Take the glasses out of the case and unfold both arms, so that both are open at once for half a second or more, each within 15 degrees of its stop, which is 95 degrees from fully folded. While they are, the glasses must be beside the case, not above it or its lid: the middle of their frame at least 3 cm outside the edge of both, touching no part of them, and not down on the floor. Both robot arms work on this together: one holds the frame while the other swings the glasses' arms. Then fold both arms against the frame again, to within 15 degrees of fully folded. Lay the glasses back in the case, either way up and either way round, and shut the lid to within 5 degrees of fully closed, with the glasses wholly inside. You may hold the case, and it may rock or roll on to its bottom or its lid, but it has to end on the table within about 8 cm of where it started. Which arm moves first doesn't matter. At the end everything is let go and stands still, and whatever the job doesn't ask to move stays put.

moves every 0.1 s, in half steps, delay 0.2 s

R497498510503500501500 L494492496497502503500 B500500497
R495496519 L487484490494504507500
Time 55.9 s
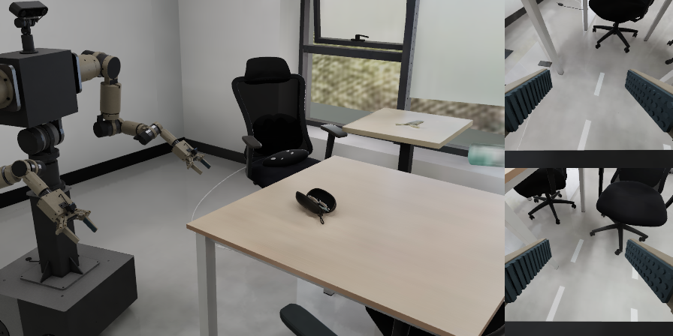C521 R371699616572561467460498409076e256674656 L449719820574559469461501408076e332678875 E500532

R493490540508500503500e498494484 L475468482489508511500
R488486555513502505500e503492481 L464454476483512516500
R486480571516502507500 L452438468475518523500
R484476593520502507500 L443424461469522530500
R480472603523502508500 L438414459466524533500
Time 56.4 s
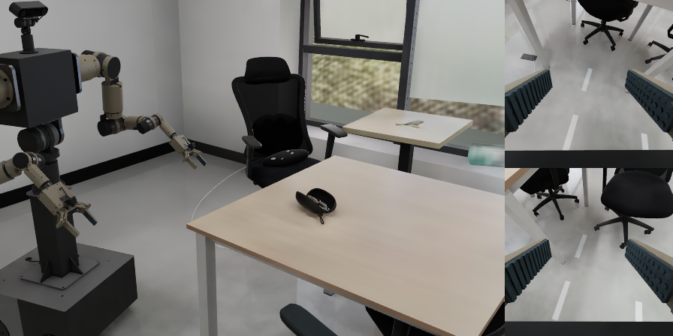C521 R368696628569567472458505409076e258673657 L440710814561564453455480413076e338675885 E500532

R479470608525502509500e540494533 L435410458463524537500
R481468612525502509500e545490540 L434408456462526539500
R481468612525502509500 L435408458462526539500
R481468612525502509500 L435408458460526538500
R481468612525502509500 L435410458460526538500
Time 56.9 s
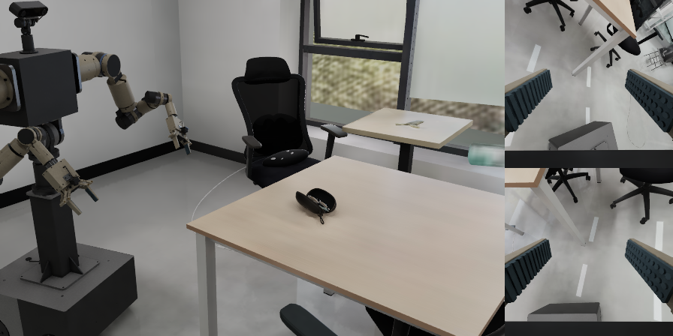C521 R362690655562577486455521413076e266672667 L422688802526558423452439438076e352665899 E500532

R480468610525502507500 L438412459461526538500
R479468612525502509500 L434408456460526540500
R481470612525502509500e532478535 L437410457461524537500
R479468612525502509500e528480525 L434408456461524537500
R479470602521502509500 L438412459465524536500
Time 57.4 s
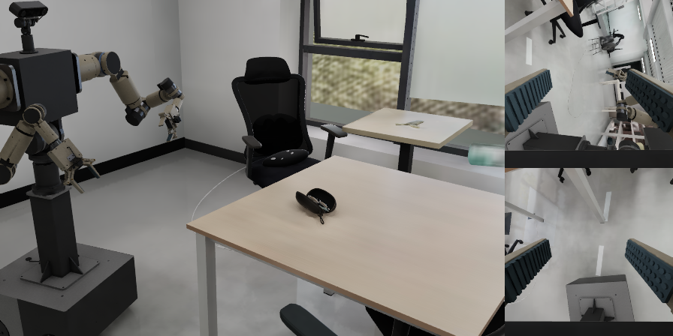C521 R356682685554584505450537422076e277667683 L403663790486526404472406479076e360660899 E500532

R483472596520502507500 L441418462466522533500
R483478580518500506500 L450432467472516527500
R487482564515500505500e512490504 L461448473480512519500
R491488542510502504500e514494481 L473466483488510513500
R494494522503502503500 L483478490493506509500
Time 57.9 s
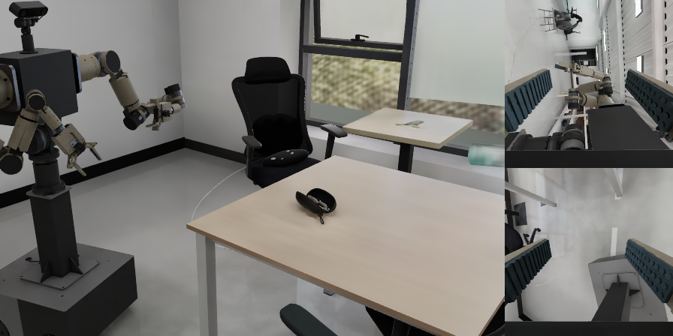C521 R351674713548585522445548432076e281662693 L386640779465487407502401514076e361664887 E500532

R498498512 L491490495495502504500
Re503500490 L497498499
Re502500488
hold
hold
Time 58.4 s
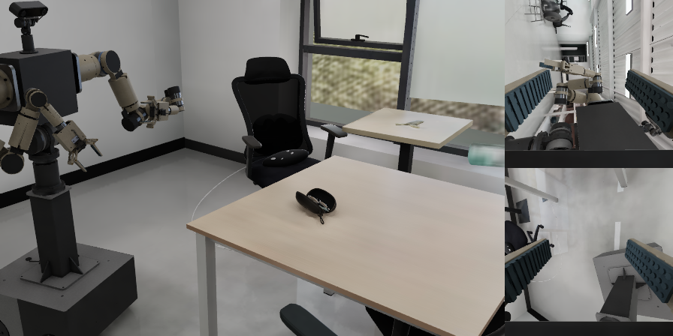C521 R350673716547585523444549433076e283661691 L384637777463482409507402517076e360665884 E500536

E500613
E500613
E500569
E500518
hold
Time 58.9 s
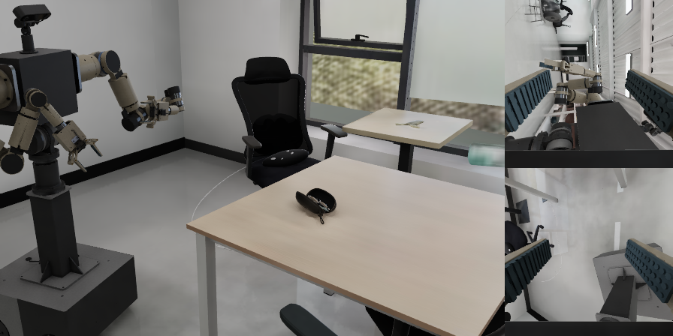C521 R350673716547585523444549433076e283661691 L384637777463482409507402517076e360665884 E500551

hold
B504503499
B508506498
B512509497
B515511497
B516511496
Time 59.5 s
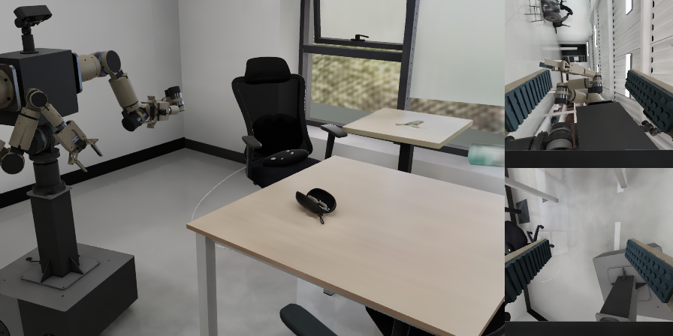C521 R351673716547585523444549433076e284661691 L384637777463482409507402517076e362665884 E500554

B517511496
B517511496
B516511496
B516512496
B516512496
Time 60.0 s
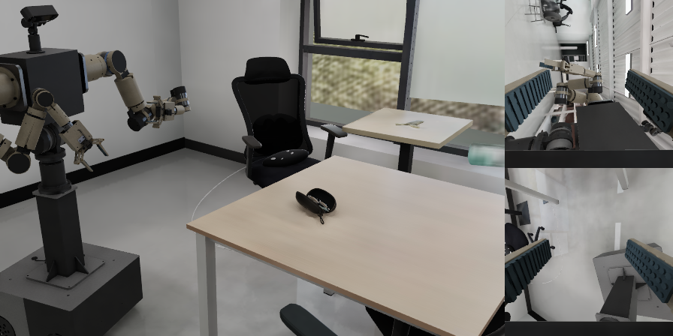C521 R356673716547585523444549433076e289661692 L390637778462482409507402517076e368665884 E500554

B516512496
B517511496
B517511496
B517511496
B516511496
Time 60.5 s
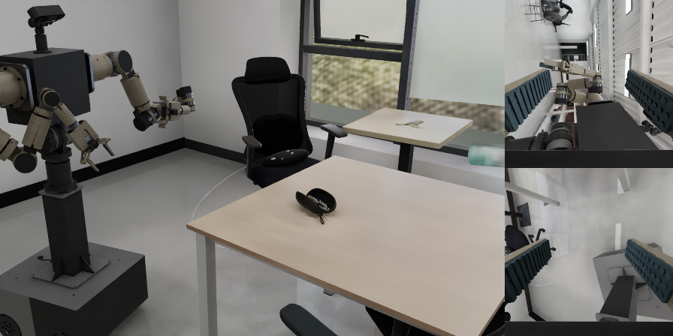C521 R362673717547585522443549434076e294661693 L397637778461482410507402517076e375665885 E500554

B516512496
B516512496
B516512496
B517512496
B517511496
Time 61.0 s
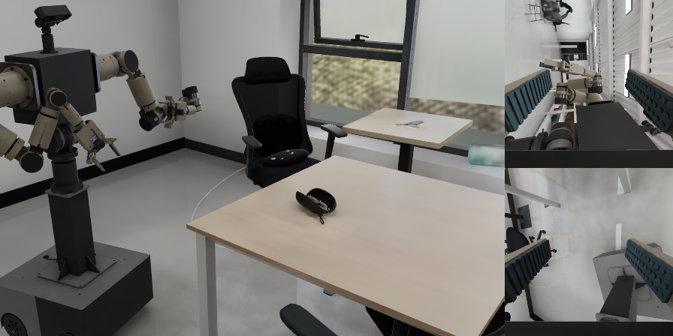C521 R368673717547585522442549434076e300661694 L403637778460482410507402517076e383665885 E500554

B517511496
B516511496
B516511496
B516512496
B516512496
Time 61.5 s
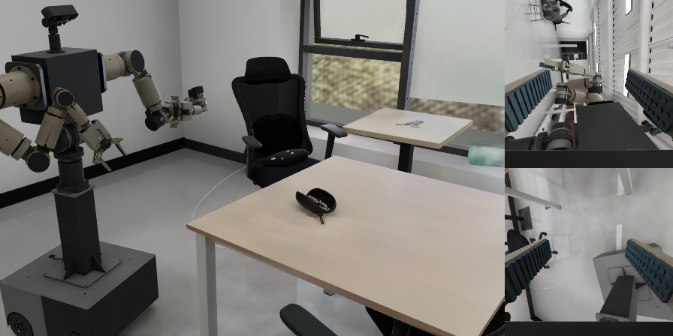C521 R373673718547585521442549435076e306661695 L409637778459482410507402517076e390665885 E500554

B517512496
B517511496
B517511496
B516511496
B516512496
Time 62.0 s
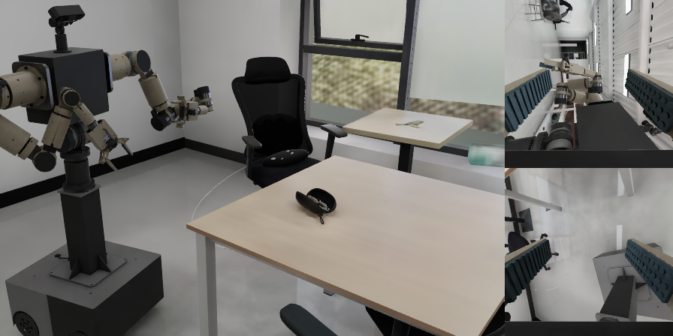C521 R380673718548585521441549436076e312661697 L416637778458482411508402517076e398665886 E500554

B516512496
B516512496
B516511496
B516511496
B516511496
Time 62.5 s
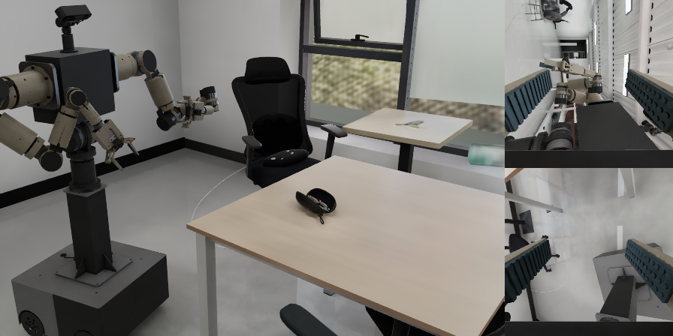C521 R385673719548585520441549436076e316661697 L422637778458482411508402517076e404665886 E500554

B517511496
B517512496
B517512496
B517512496
B516512496
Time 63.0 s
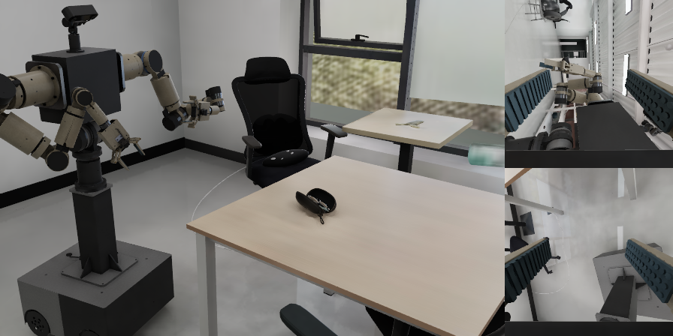C521 R391673719548585520440549437076e322661698 L428637778457482412508402517076e412665886 E500554

B516511496
B516511496
B516511496
B516511496
B516512496
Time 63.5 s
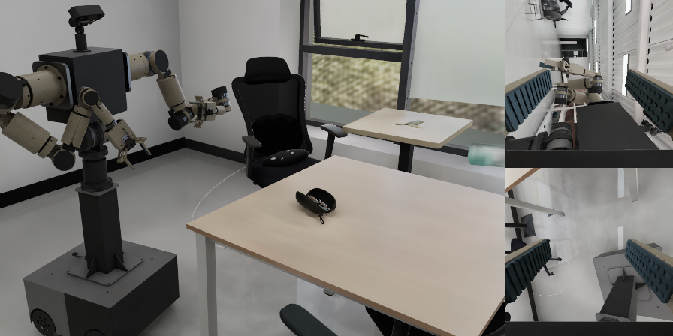C521 R397673719548585520439549437076e328661699 L435637778456482412508402516076e420665886 E500554

B516512496
B517512496
B517512496
B517511496
B516511496
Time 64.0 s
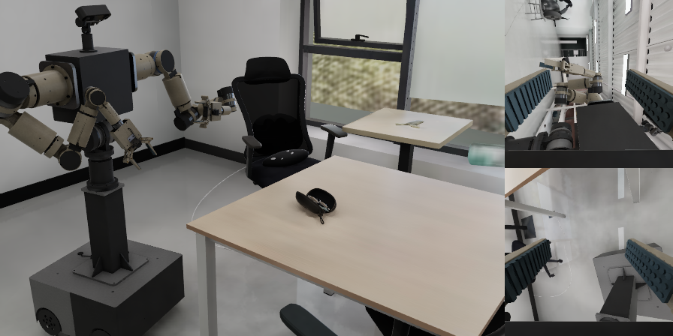C521 R402673719548585519439549438076e333661700 L440637778455482412508402516076e426665886 E500554

B516511496
B516511496
B516512496
B516512496
B516512496
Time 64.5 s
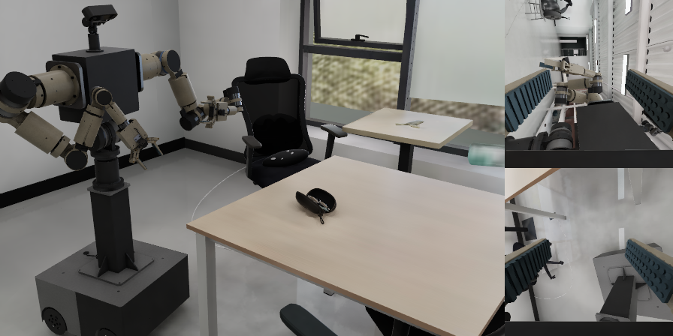C521 R408673719549585519438549438076e338661701 L447637778454482413508402516076e433665886 E500554

B517511496
B517511496
B517511496
B516512496
B516512496
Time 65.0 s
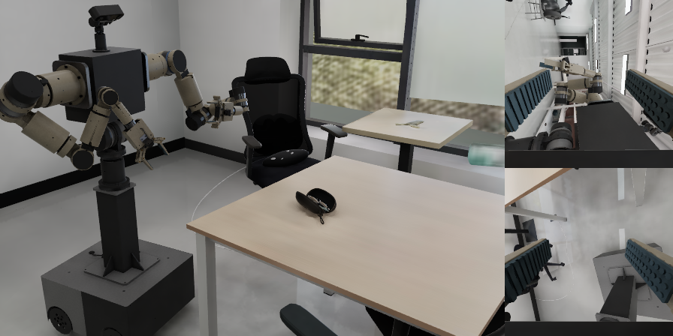C521 R413673719549585518438549439076e344661701 L453637777454482413508402516076e441665886 E500554

B516512496
B516511496
B516511496
B516511496
B516512496
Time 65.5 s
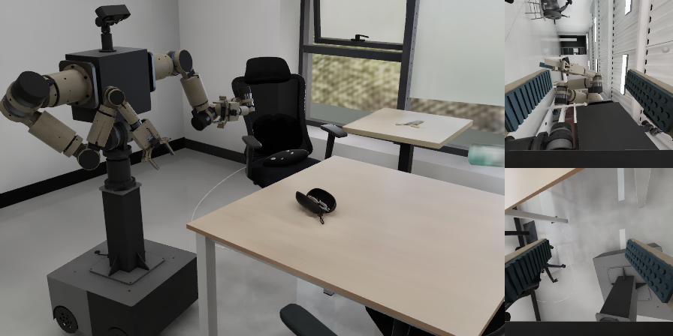C521 R419673720549585518437549439076e350661702 L459637777453482414509402516076e448665885 E500554

B517512496
B517512496
B517512496
B516511496
B516511496
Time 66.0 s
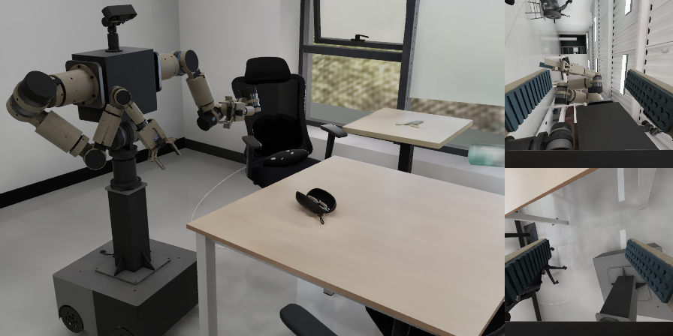C521 R425673720549585517437549440076e355661703 L465637777452482414509402516076e455665885 E500554

B516511496
B516511496
B516512496
B516512496
B516512496
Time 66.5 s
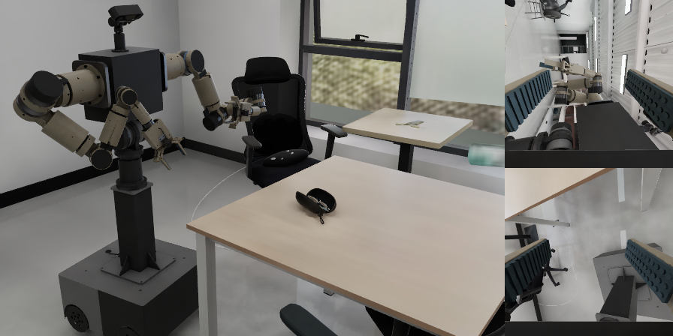C521 R430673719549585517436549441076e361661703 L471637776451482415509402516076e462665885 E500554

B516512496
B517511496
B517511496
B517511496
B516512496
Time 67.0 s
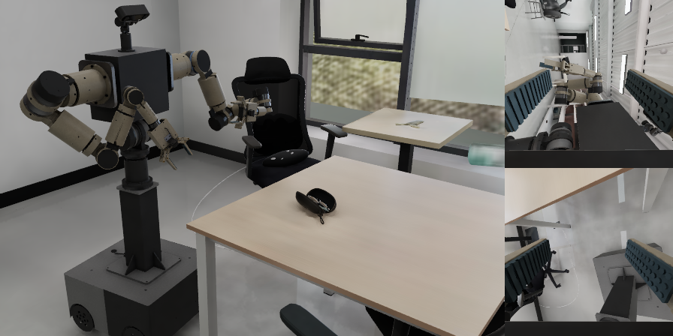C521 R436673719549585516435549441076e366661704 L478637776451482415509402516076e469665884 E500554

B516512496
B516512496
B516512496
B516511496
B516511496
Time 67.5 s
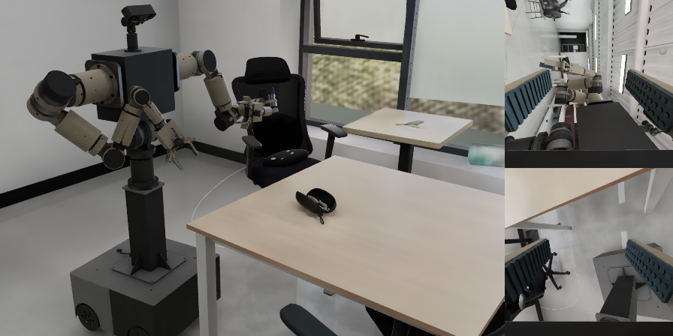C521 R442673719550585516435549442076e372661704 L484637775450482415509402516076e477665884 E500554

B516511496
B517512496
B517512496
B517512496
B516512496
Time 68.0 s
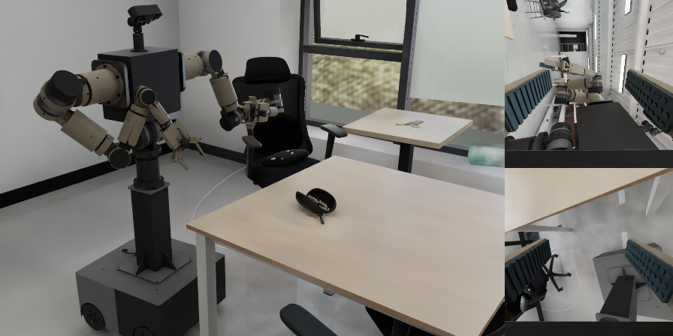C521 R447673719550585516434549442076e377661705 L490637774449482416509402516076e484665883 E500554

B516511496
B516511496
B516511496
B516512496
B516512496
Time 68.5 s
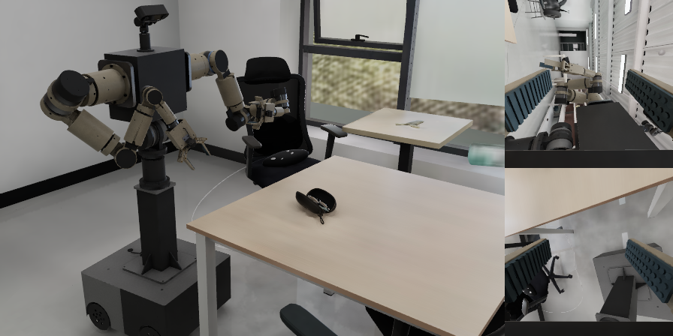C521 R453673719550585515434549443076e383661705 L496637774448482416509402516076e491665883 E500554

B516512496
B516512496
B516511496
B517511496
B517511496
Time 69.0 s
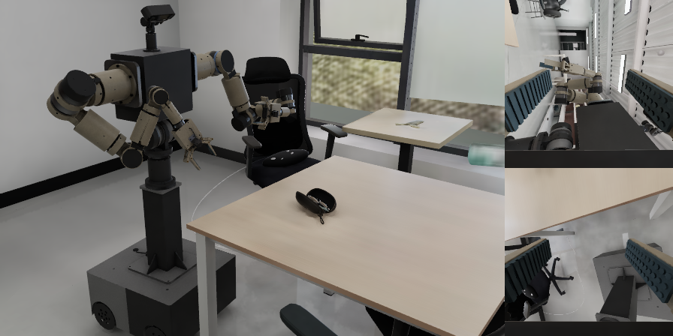C521 R459673718550585515433549444076e389661705 L503637773447482417510402516076e499665882 E500554

B517512496
B516512496
B516512496
B516512496
B516511496
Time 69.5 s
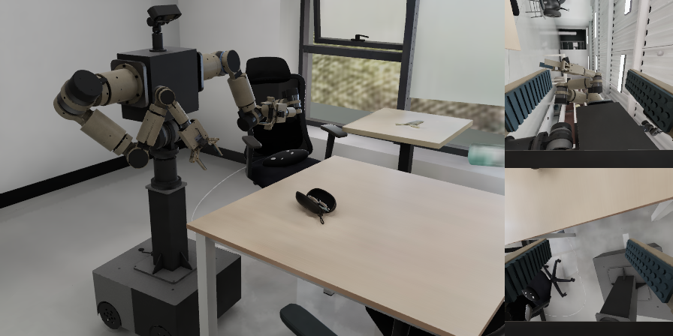C521 R465673718550585514433549444076e395661705 L509637772447482417510402515076e506665881 E500554

B516511496
B516511496
B516511496
B516512496
B516512496
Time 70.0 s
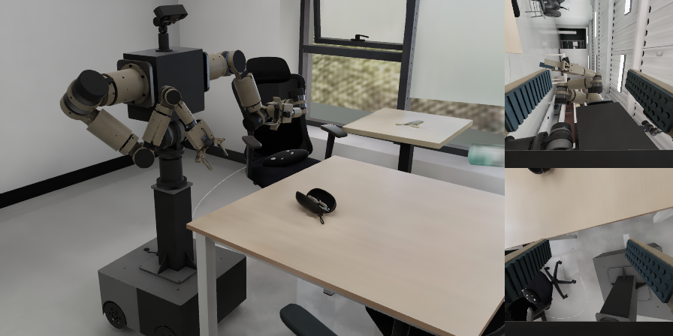C521 R470673717550585514432549445076e400661706 L515637771446482418510402515076e513665880 E500554

B516512496
B516512496
B516511496
B516511496
B517511496
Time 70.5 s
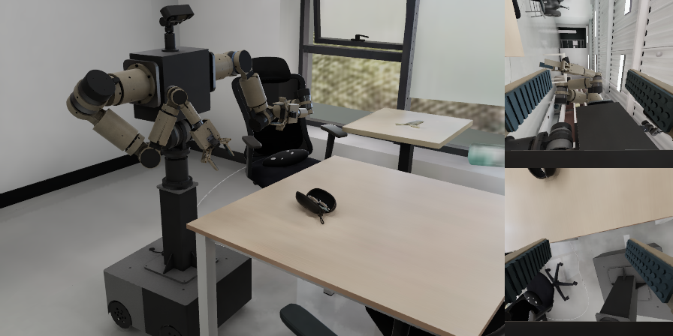C521 R476673717550585513432549445076e405661706 L521637770445482418510402515076e520665879 E500554

B517512496
B517512496
B516512496
B516512496
B516512496
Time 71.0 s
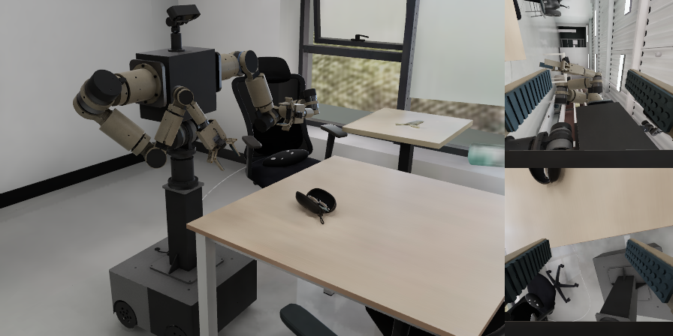C521 R482673716550585513431549446076e411661706 L527637769444482419510402515076e527665878 E500554

B516511496
B516511496
B516511496
B516512496
B516512496
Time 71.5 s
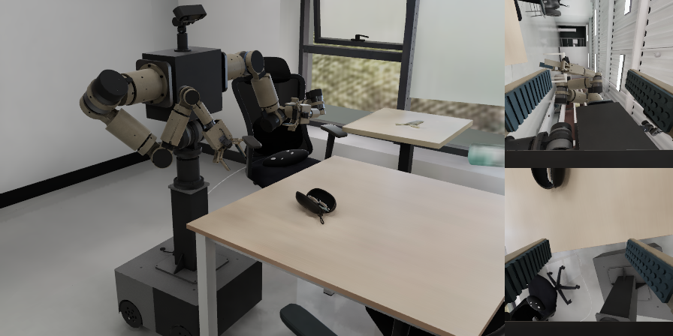C521 R488673715551585512431549447076e417661706 L534637768444482419510402515076e535665877 E500554

B516512496
B516512496
B516512496
B516511496
B516511496
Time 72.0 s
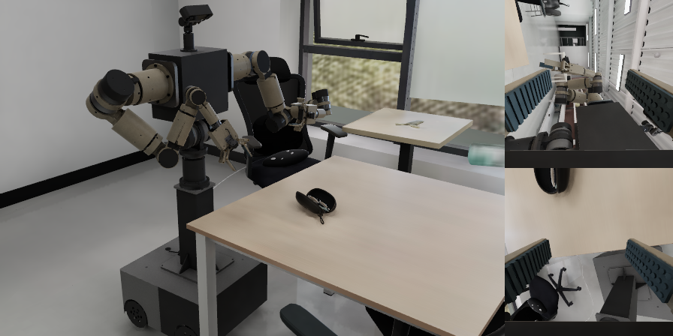C521 R493673715551585512430549447076e422661706 L540637767443482420510402515076e541665876 E500554

B517511496
B516512496
B517512497
B516512496
B516512496
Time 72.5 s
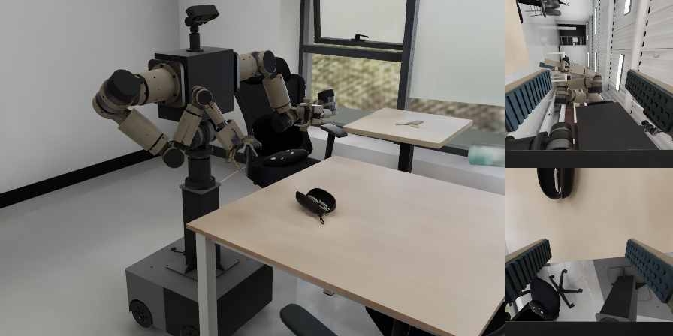C521 R499673714551585511430549448076e428661706 L546637766442482421511402515076e549665875 E500554

B516511496
B516511496
B516511496
B516512496
B516512496
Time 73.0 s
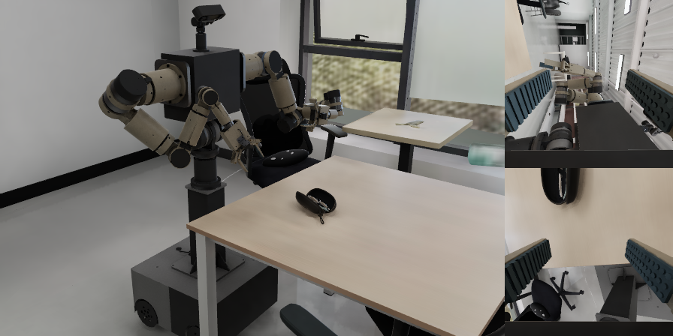C521 R504673713551585511429549449076e433661706 L552637765441482421511402515076e555665874 E500554

B516512496
B517512496
B517512496
B516511496
B516511496
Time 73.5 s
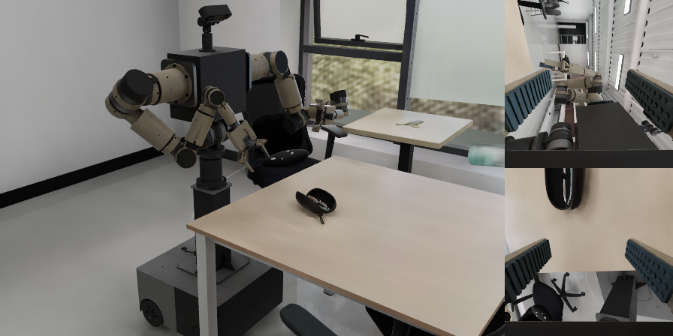C521 R510673713551585510429549449076e439661706 L558637764441482422511402515076e563665873 E500554

B516511496
B516512496
B516512496
B516512496
B516512496
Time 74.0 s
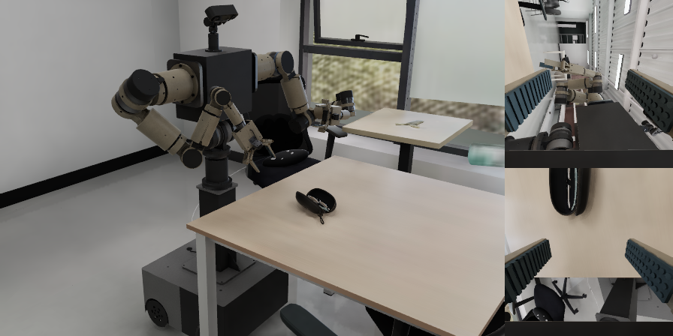C521 R515673712551585510428549450076e444661705 L564637762440482422511402515076e570665871 E500554

B516512496
B516512496
B516511496
B516511496
B516511496
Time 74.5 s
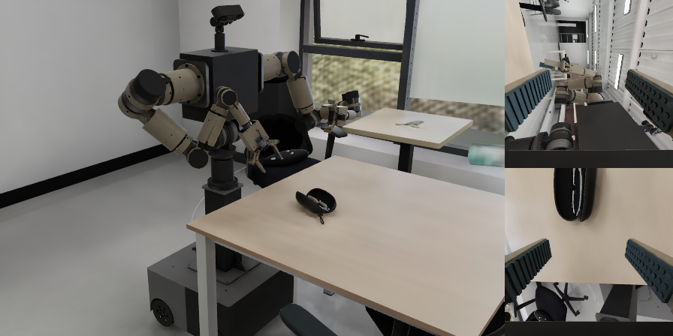C521 R521673711551585509428549451076e450661705 L570637761439482423511402515076e577665870 E500554

B516512496
B516512496
B516512496
B517512496
B517511496
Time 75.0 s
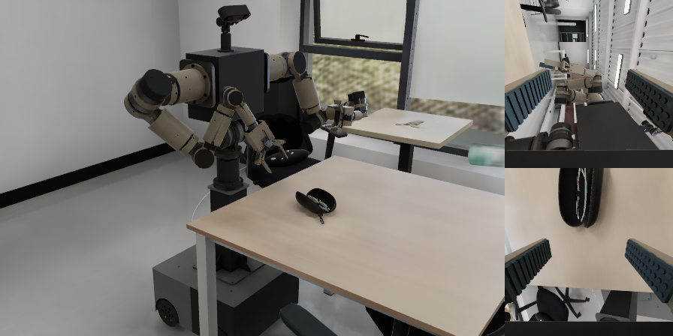C521 R527673710551585509427549451076e456661705 L577637759439482423511402514076e584665868 E500554

B516511496
B516511496
B516512496
B516512496
B516512496
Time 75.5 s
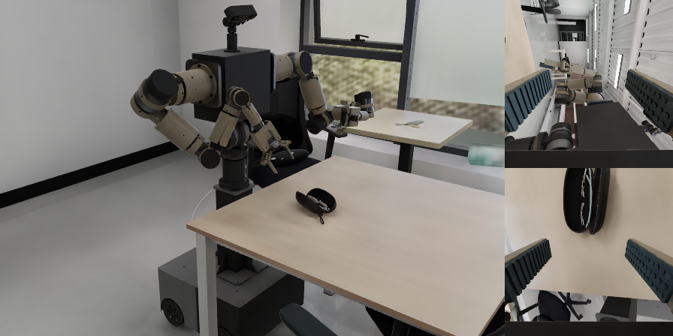C521 R533673709551585508427549452076e461661704 L583637758438482424511402514076e592665866 E500554

B516512496
B516512496
B516512496
B516512496
B516511496
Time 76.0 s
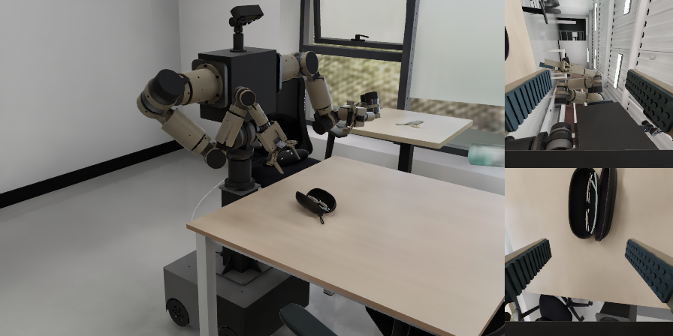C521 R538673708551585508427549453076e467661704 L589637756437482424512402514076e599665865 E500554

B516511496
B516511496
B516512496
B516512496
B512509497
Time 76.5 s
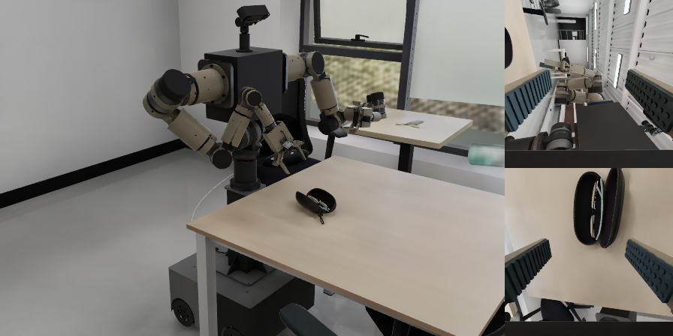C521 R543673707552585508426549453076e472661703 L594637755437482425512402514076e605665863 E500554

B508506498
B504503499
hold
hold
hold
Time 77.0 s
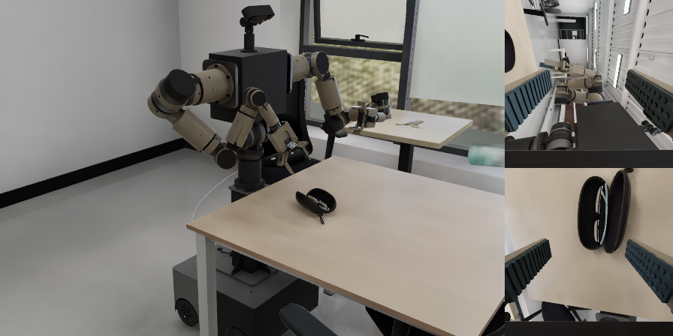C521 R547673706552585507426549454076e475661703 L598637754436482425512402514076e609665862 E500554

R503506500498500501460
R507514502498500504460
R514528504497500508460e501498470
R521540503493500511478e503494461
R526550499489502515493
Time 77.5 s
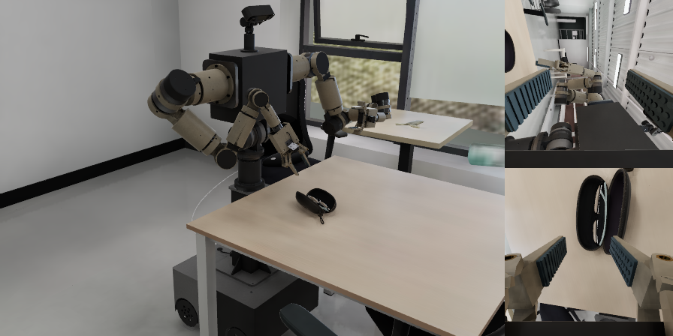C521 R548676706550587507425546453041e476661702 L598637754436482425512402514076e609665862 E500554

R530558504487502516500
R526552506489502515500e519482479
R522544505490502513500e521478472
R516530497492500509500
R508518501497500505500
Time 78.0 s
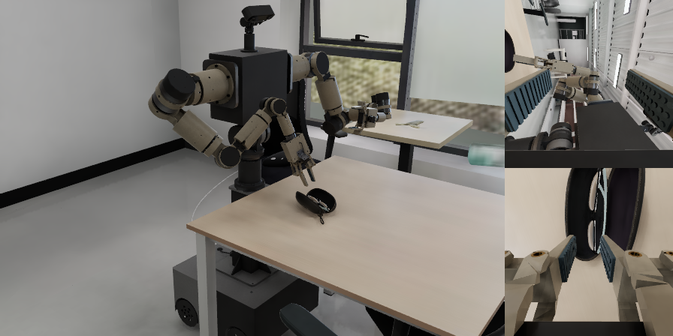C521 R556691708536593497418530450027e479658696 L598637754436482425512402514076e609665862 E500554

R504508502
Re504494483
Re503494485
hold
hold
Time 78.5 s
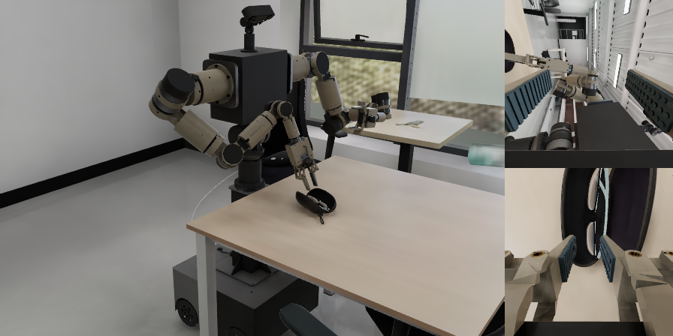C521 R557693708534594496418527450027e481656694 L598637754436482425512402514076e609665862 E500554

hold
hold
hold
R502506499
R504512499498500501500
R507522499497500503500
